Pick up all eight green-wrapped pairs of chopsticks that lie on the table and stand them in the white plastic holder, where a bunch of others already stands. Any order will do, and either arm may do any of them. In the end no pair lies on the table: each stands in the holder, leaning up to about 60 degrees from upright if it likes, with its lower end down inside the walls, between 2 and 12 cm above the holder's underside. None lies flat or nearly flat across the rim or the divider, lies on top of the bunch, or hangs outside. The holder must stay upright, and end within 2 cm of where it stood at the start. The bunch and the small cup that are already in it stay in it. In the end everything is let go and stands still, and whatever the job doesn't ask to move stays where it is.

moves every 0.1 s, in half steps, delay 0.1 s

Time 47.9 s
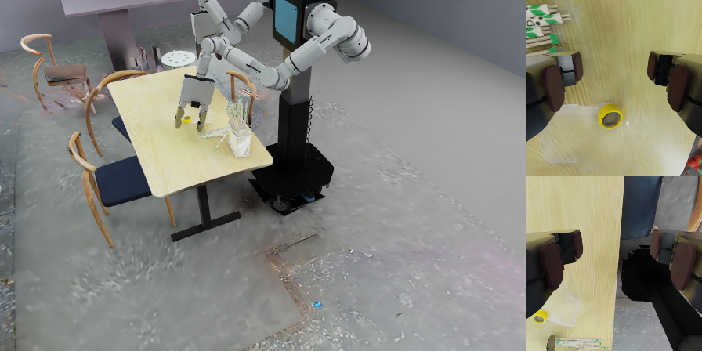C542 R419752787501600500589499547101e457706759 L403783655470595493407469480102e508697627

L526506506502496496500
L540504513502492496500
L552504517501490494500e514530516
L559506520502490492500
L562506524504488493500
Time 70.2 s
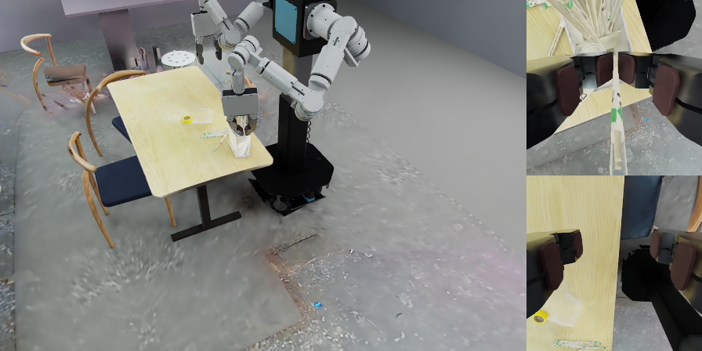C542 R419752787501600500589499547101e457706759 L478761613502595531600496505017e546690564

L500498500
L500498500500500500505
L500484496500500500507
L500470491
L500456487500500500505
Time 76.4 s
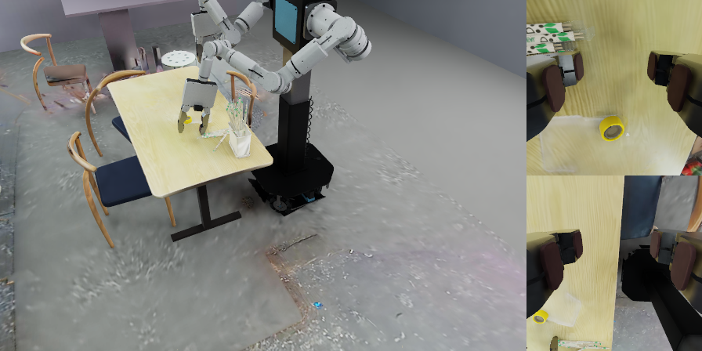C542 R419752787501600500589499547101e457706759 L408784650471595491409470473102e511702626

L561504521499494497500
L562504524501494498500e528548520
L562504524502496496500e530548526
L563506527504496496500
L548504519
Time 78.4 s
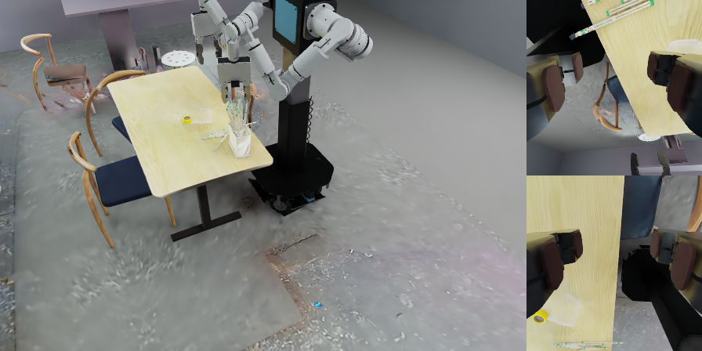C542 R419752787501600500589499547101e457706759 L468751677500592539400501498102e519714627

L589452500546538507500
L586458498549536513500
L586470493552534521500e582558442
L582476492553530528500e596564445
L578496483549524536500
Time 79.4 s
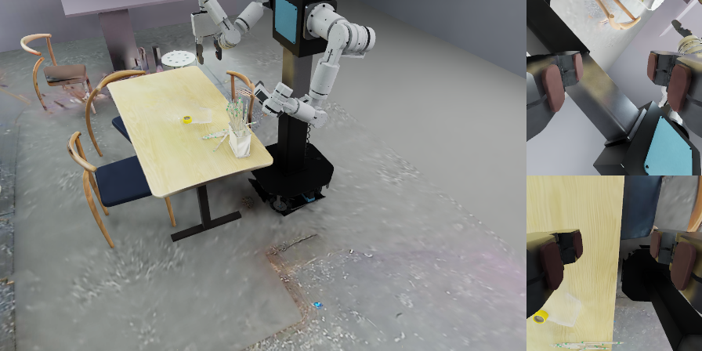C542 R419752787501600500589499547101e457706759 L507744674496533594435427523102e565742619

L519594494518466549500
L507604499510458543500
L496606507501452534500
L486606511498446526500
L477596515495440520500
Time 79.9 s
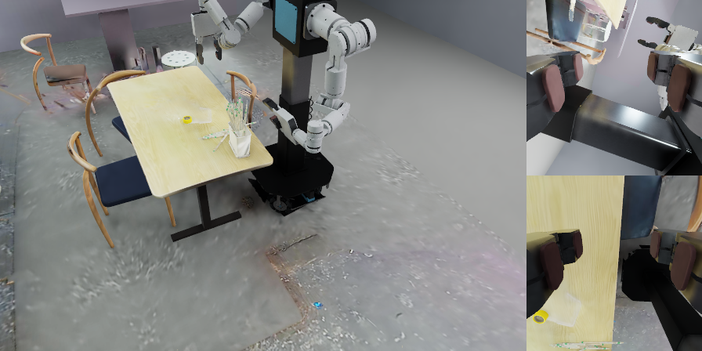C542 R419752787501600500589499547101e457706759 L509767673458514590468405501102e595748643

L473590518492436512500
L468570520491432509500e577414674
L463556520495428506500e648390634
L468536524495428506500
L474522530495432506500
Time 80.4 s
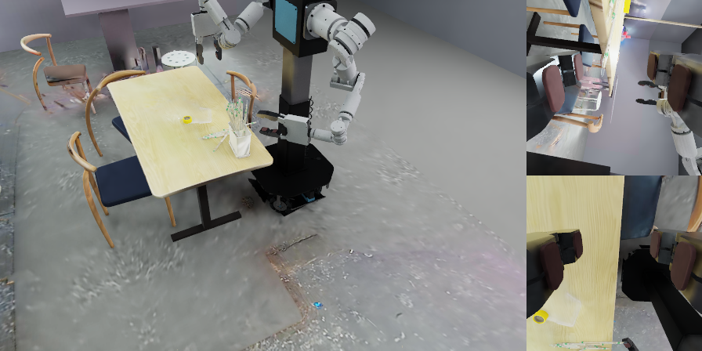C542 R419752787501600500589499547101e457706759 L496788674409510541488401497102e621729685

L471504523494438508500e584426528
L468494520496444509500e543466508
L471492514497466505500
L473496509500482500500
L483496498499492502500e502506492
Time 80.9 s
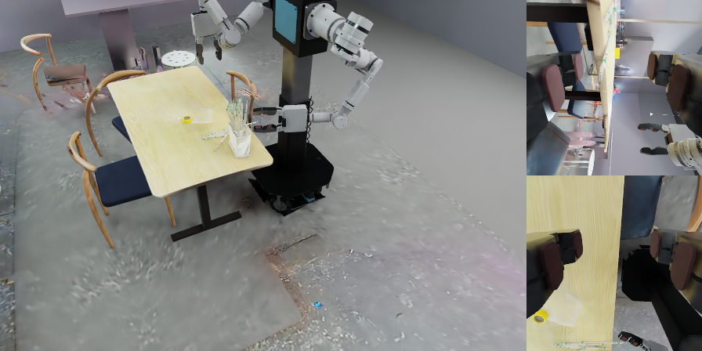C542 R419752787501600500589499547101e457706759 L488788678400504494496400500102e638714693

L496498504e504506491
hold
hold
hold
L494508499500498500477
L487516498500498500477
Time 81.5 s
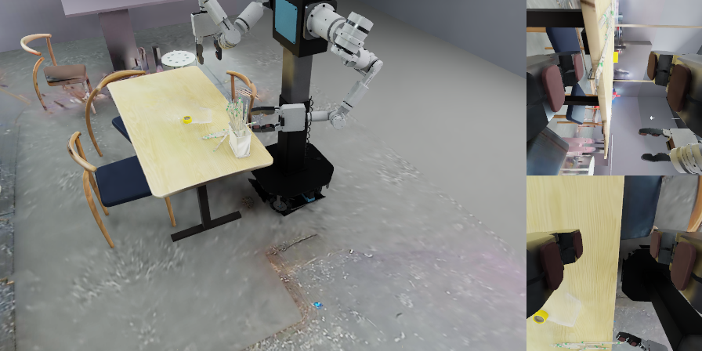C542 R419752787501600500589499547101e457706759 L487788678400504492496400501088e638715692

L483518498500498500477e498524477
L483520498500498500481e500528469
L487518505500500500485
L488512501500498500482
L496506500500498500487e509514473
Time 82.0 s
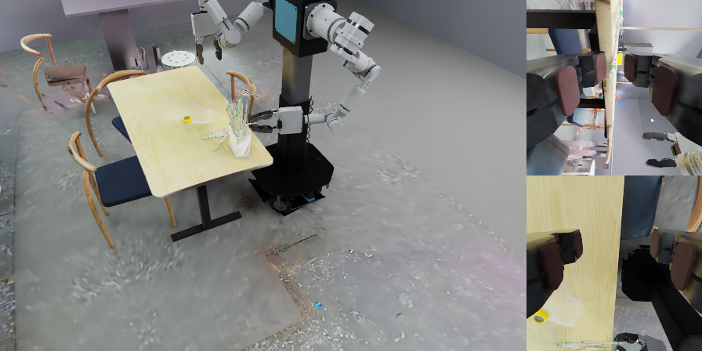C542 R419752787501600500589499547101e457706759 L483793678401504491496400500034e636720688

L498502499500500500494e520516463
L502500505
L501500503
L500500500500500500493e511508478
L500500500500500500494e512510475
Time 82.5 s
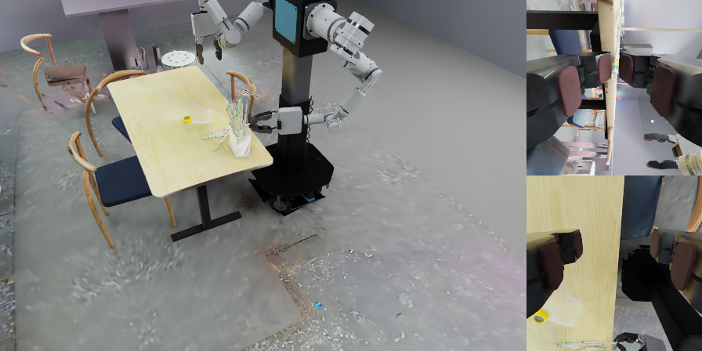C542 R419752787501600500589499547101e457706759 L483793677401503490496400501019e637722684

L500500504500502500506
hold
L501494498
L500490500
L500488500
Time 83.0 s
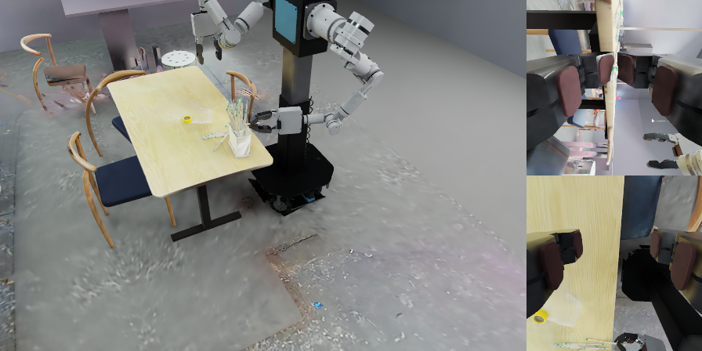C542 R419752787501600500589499547101e457706759 L482792678401503490497400501015e639723682

L500486500
L500492500
hold
hold
hold
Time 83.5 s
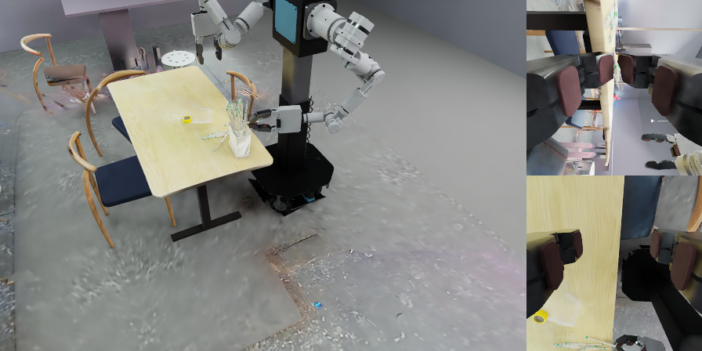C542 R419752787501600500589499547101e457706759 L482790677401503490497400501015e640722682

hold
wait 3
L500498500
hold
L500496500
L500494500
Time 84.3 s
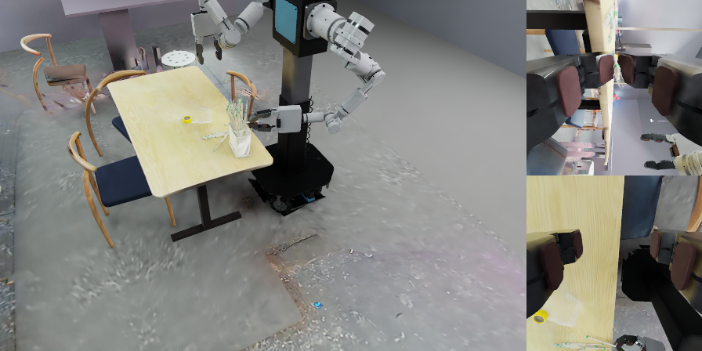C542 R419752787501600500589499547101e457706759 L482790677401503490497400501015e640723681

hold
hold
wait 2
L500486500
L498470499
L496458500
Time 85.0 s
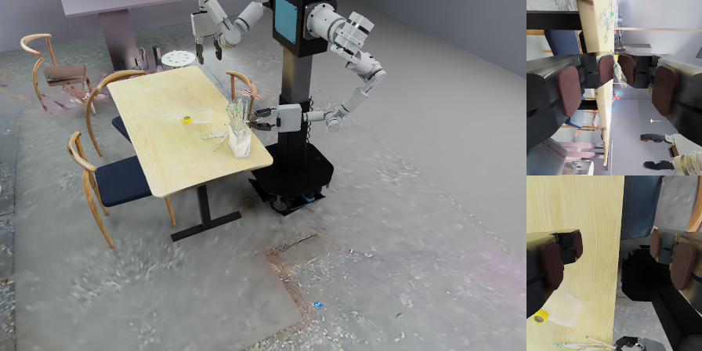C542 R419752787501600500589499547101e457706759 L481787677401503490497400501015e642721682

L493454501
L491460500
L489466499
L494480499
L500494500e506502492
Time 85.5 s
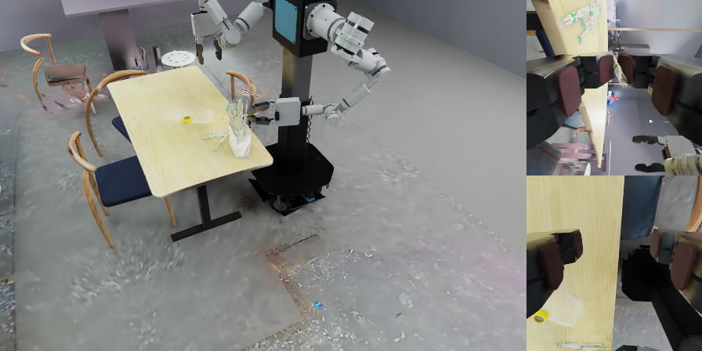C542 R419752787501600500589499547101e457706759 L479777677401503490497400501015e646717682

Le504504491
hold
hold
hold
L503490495501506503500
L505480489499512506500
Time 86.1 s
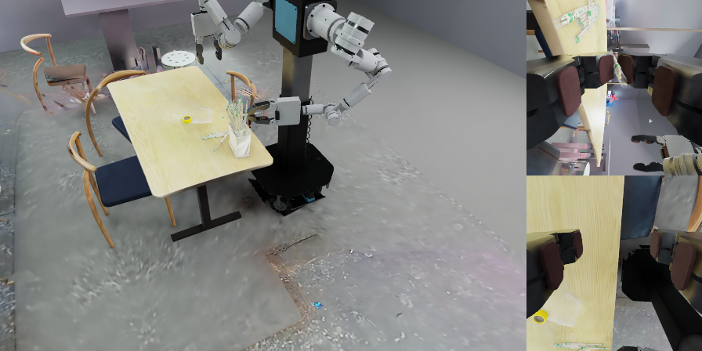C542 R419752787501600500589499547101e457706759 L480777677401503490497400501016e647717682

L515480474497528510500
L519484458496542513500
L519488444490546511500
L518492437488546507500e495518290
L518490433486546502500e482494293
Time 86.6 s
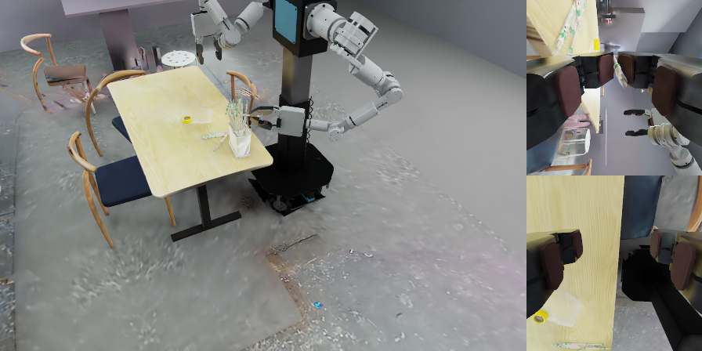C542 R419752787501600500589499547101e457706759 L484773668403495522505400502016e652725639

L518490428484546496500
L517484430484546492500
L516484427485544490500e441436317
L515478429483542489500e431428341
L510476429482542487500
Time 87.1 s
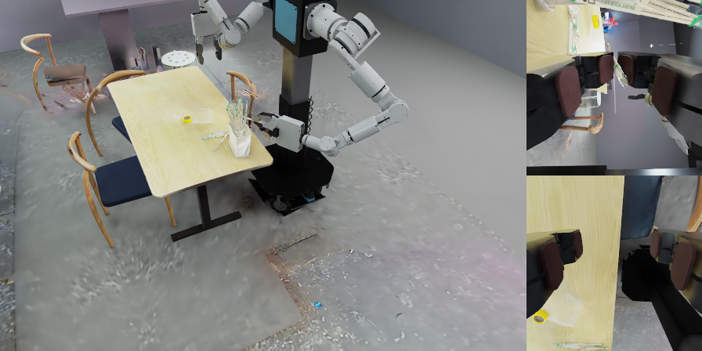C542 R419752787501600500589499547101e457706759 L489769650420505559502401511015e641715588

L510468431485542486500
L510466431483542485500
L507460432482540487500
L503452430482538487500e398450441
L502444434485538486500
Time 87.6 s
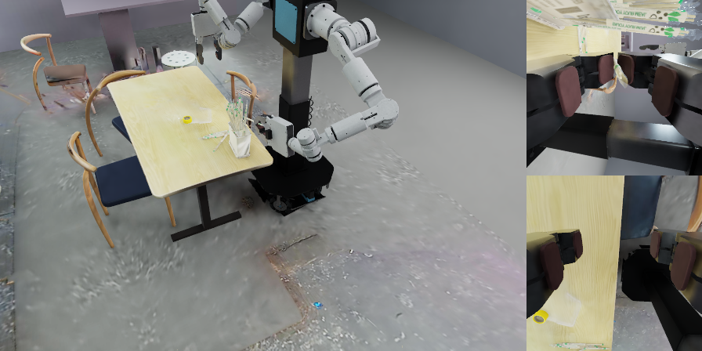C542 R419752787501600500589499547101e457706759 L493760633450524583494403525016e616695558

L499436435484538488500
L496426440483534489500
L497420443483532489500
L500414446480530490500
L495408451478526491500
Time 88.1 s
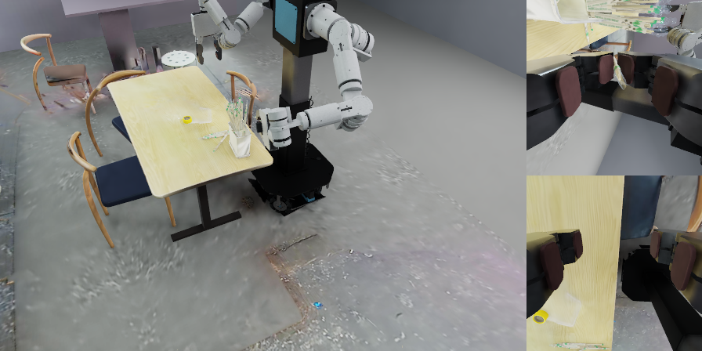C542 R419752787501600500589499547101e457706759 L496744617484542589491409541015e588686550

L495404455474520494500
L495402460471514495500
L495404464469506496500
L493404470466500497500
L490416475462488495500
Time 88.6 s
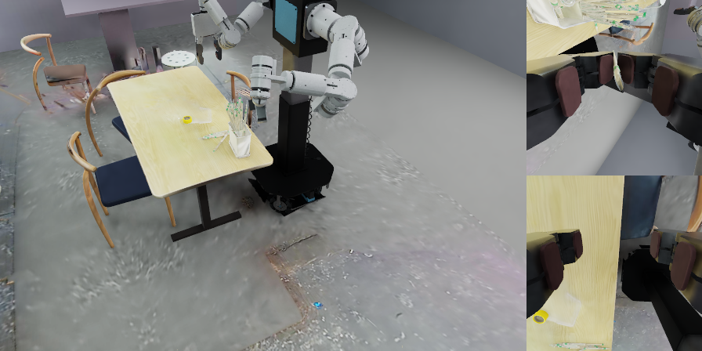C542 R419752787501600500589499547101e457706759 L496720606499564577490424564015e571668548

L484426479462478495500e498452499
L482444482466472492500e490474502
L475456492469468491500
L474474494473466487500
L473484496478464487500e463488511
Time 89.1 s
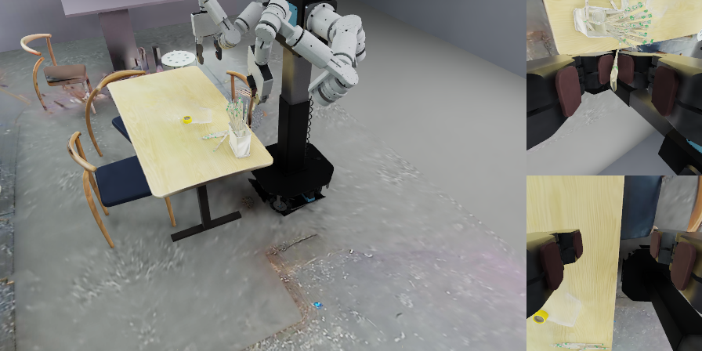C542 R419752787501600500589499547101e457706759 L491705601491585551464449578015e569655548

L472498497481462484500e448506515
L470506503484462483500
L472516502484462479500
L473524500484462479500e428506529
L473532505486466479500e423522533
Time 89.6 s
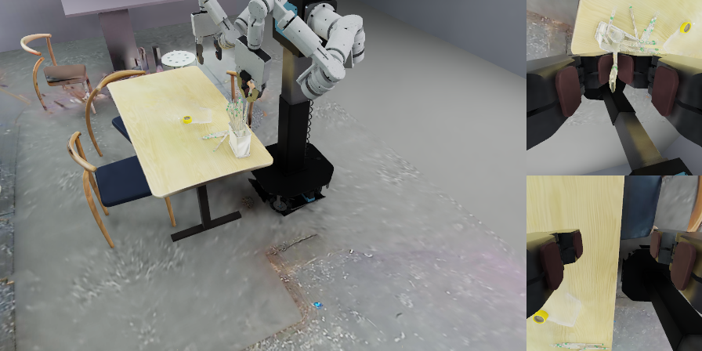C542 R419752787501600500589499547101e457706759 L484706600491594532429472564016e557652552

L473538509490468479500
L483538507495478484500
L492532507495490491500e459538524
L496516504e471536519
L498506508
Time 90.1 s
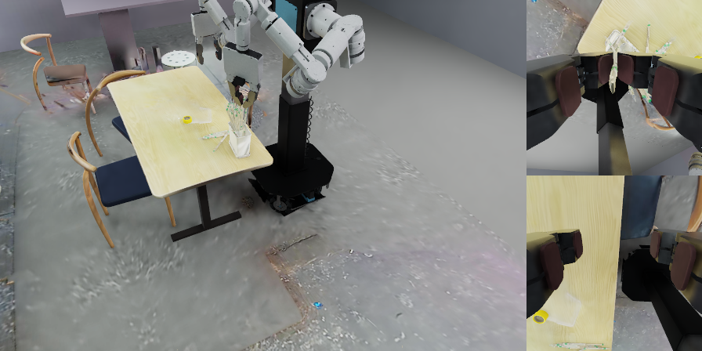C542 R419752787501600500589499547101e457706759 L479715601498597523414487549016e544657559

L502504501
hold
L507502495507500499500
L515506487512500499500
L520510481516498499500e520544492
L524512478520500501500e521552495
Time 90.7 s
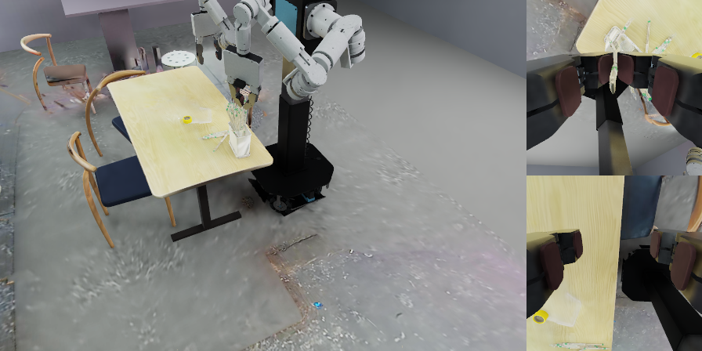C542 R419752787501600500589499547101e457706759 L481715599498596528414484548015e545661558

L521522486520500501500
L521528486518498500500
L513542502512500499500
L502552514e505552507
L498556521e498554513
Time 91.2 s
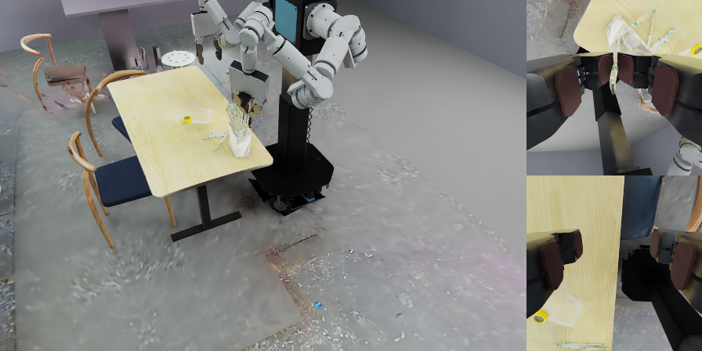C542 R419752787501600500589499547101e457706759 L485723597498591541414478545016e551672556

L497556523
L497558523
L497558525
L497554523
L499550520
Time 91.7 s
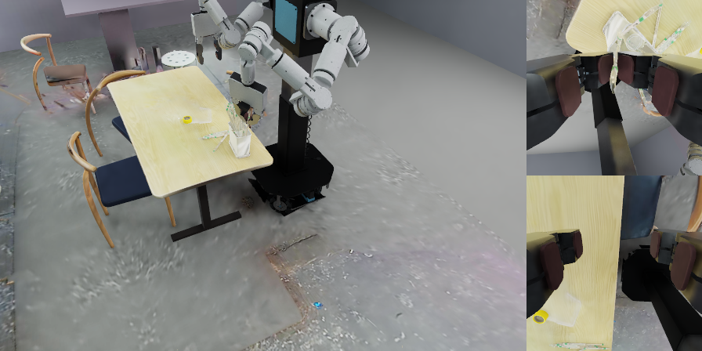C542 R419752787501600500589499547101e457706759 L484738603498591542414477546016e552684559

L499540515
L500530513
L499516506
L501506503
hold
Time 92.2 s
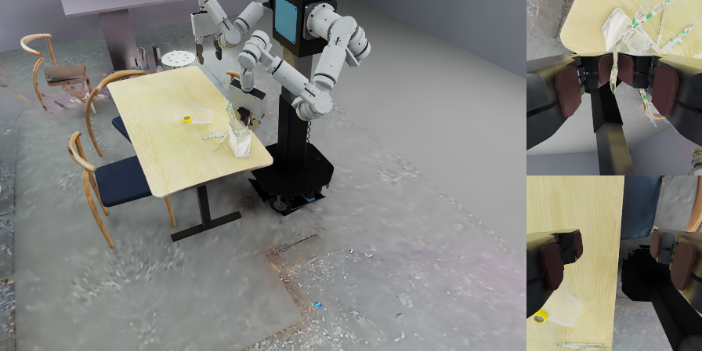C542 R419752787501600500589499547101e457706759 L483745606499591542414478546016e553689560

hold
hold
L500500500500500500512
L500498500500500500512
L501498498500500500508
L500498500500500500510
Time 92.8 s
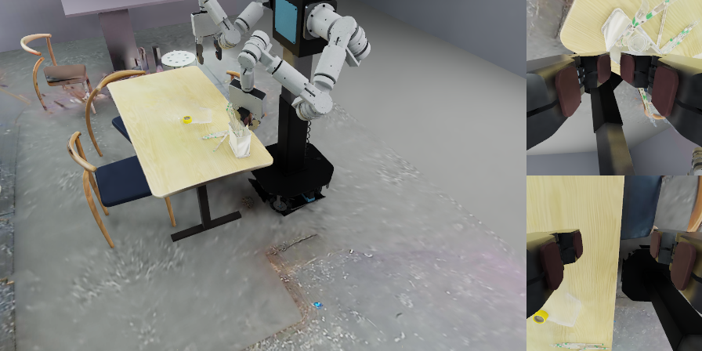C542 R419752787501600500589499547101e457706759 L483745606498591542414478546022e554689560

L501482494
L501466489500500500506
L503442481
L505424476
L479412483497492496525
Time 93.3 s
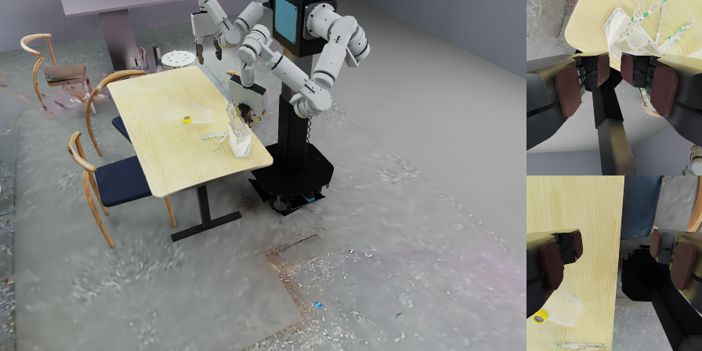C542 R419752787501600500589499547101e457706759 L484737603499591542414478546026e551683560

L454410493495484493527
L419424511490478493540
L395442524487472491540
L386458537486470493528e396446576
L384468541487468496512e401454587
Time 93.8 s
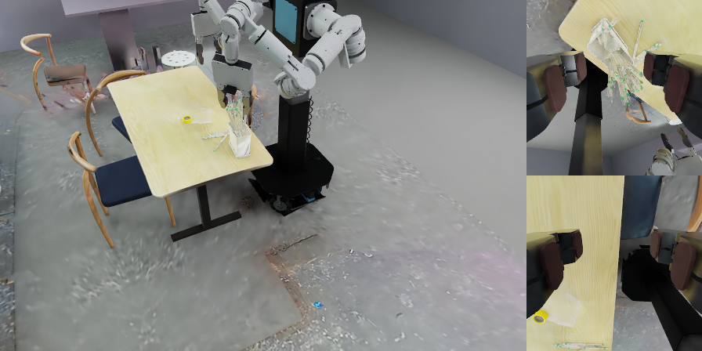C542 R419752787501600500589499547101e457706759 L466719604498594534405488529095e534665567

L383484551487470498500
L385496552487470500500
L394518557486470502500
L401538565486472502500e440518595
L418562567485472504500e450546591
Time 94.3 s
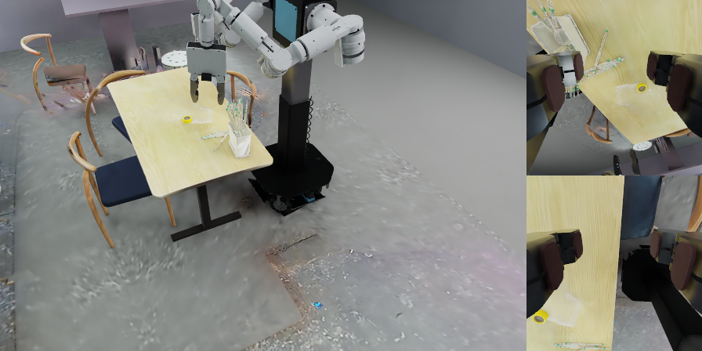C542 R419752787501600500589499547101e457706759 L436718616490598520401490500101e514659588

L432578578487472505500
L451592576487476503500
L463598575489478504500
L474604574488478505500
L481606575488480507500
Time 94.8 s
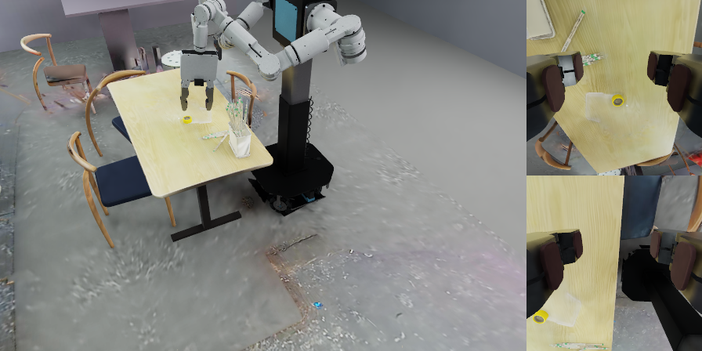C542 R419752787501600500589499547101e457706759 L421737632483598505404485477101e506672605

L485608575488484507500
L490610573489486508500
L495602564490490511500e519590565
L499592555490494511500e524590568
L506568543495496506500
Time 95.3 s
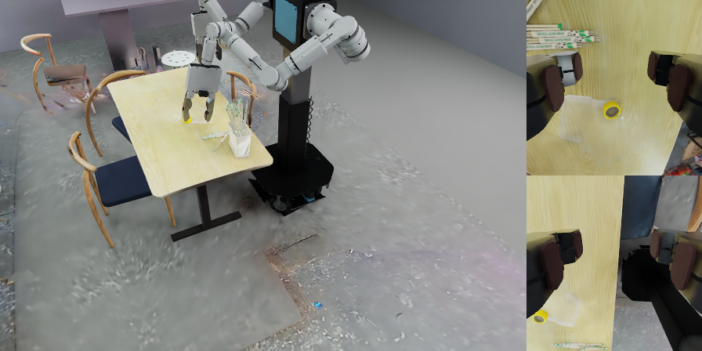C542 R419752787501600500589499547101e457706759 L416767650474596489411472464101e508694621

L505544527
L502522510e512526526
L502506501e508518520
L504504506
hold
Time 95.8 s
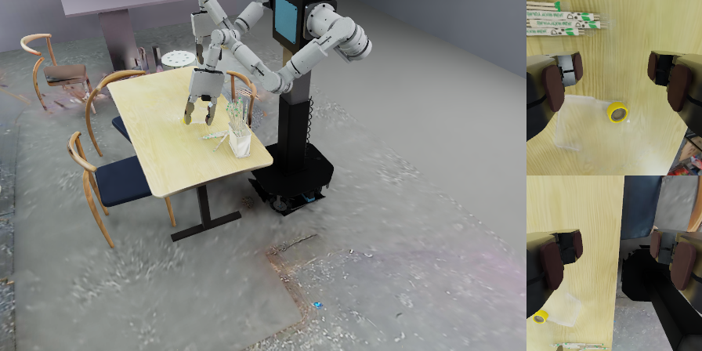C542 R419752787501600500589499547101e457706759 L415774655472595488412469464101e511703629

hold
hold
hold
hold
hold
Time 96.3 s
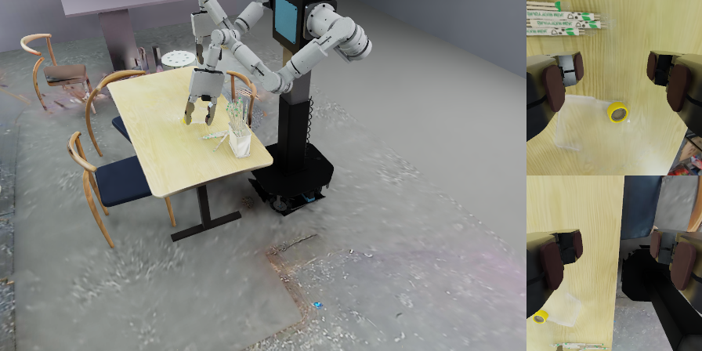C542 R419752787501600500589499547101e457706759 L416774655472595488412469464100e511703629

hold
hold
hold
hold
L489502486
L478504471
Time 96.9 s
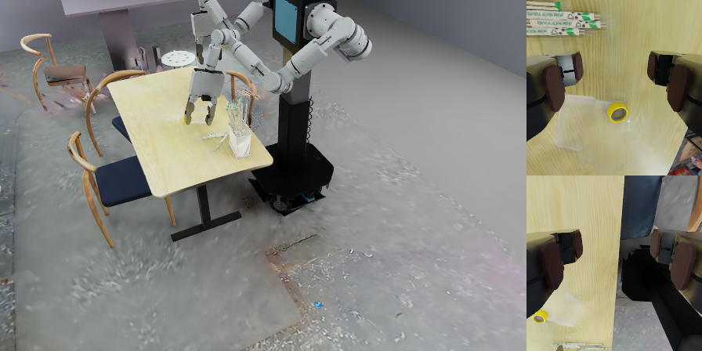C542 R419752787501600500589499547101e457706759 L415775655472595488412469464101e511703628

L471512459e502500496
L467518455e502502496
L479532465
L487536476
L495532487
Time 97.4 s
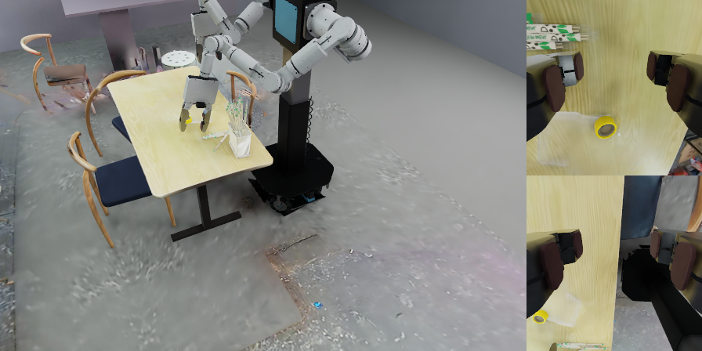C542 R419752787501600500589499547101e457706759 L409780646472595488412469463101e511703627

L502526496
L513516504
L523506507
L537502516
L548502519
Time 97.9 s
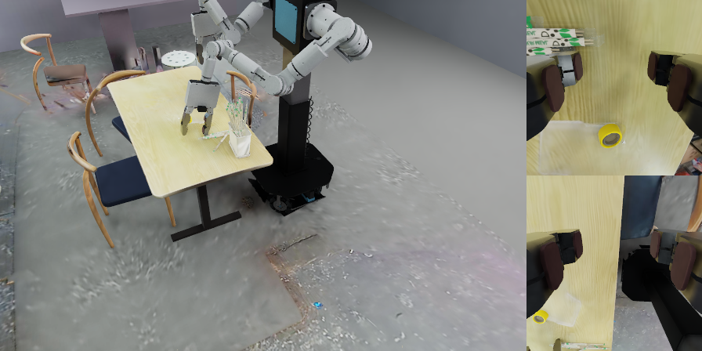C542 R419752787501600500589499547101e457706759 L412784646472595488412470464101e514707627

L556502523e534550517
L559502525e537554525
L560504532
L556504527
L543502521
